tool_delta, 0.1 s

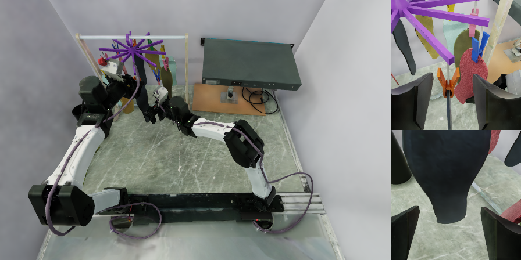R -194 661 525, -84 9 53, 53 -1 85, 78. L -227 499 534, 40 1 92, 92 -2 -40, 50. Camera 856, 2 85 52, 100 -2 0

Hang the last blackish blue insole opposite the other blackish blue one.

R497499498500500500501 L498499459500500500501
